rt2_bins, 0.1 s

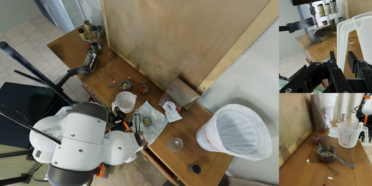R 162 227 65, -51 86 3, 83 50 -25, 28. Camera 381 -52 909, -6 45 -89, 99 15 1

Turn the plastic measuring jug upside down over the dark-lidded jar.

0 128 128 128 127 128 128 173
